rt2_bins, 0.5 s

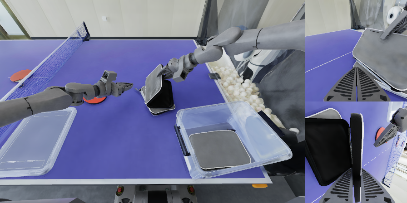R 666 -26 179, 38 60 -70, 5 74 67, 20. L 644 155 130, 68 -57 -46, -64 -77 0, 0. Base. Head 0 48. Camera 50 25 650, 66 -1 -75, -1 -100 0

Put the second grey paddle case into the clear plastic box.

0 129 127 128 127 128 128 255 128 128 128 128 128 128 255 128 128 128 128 128
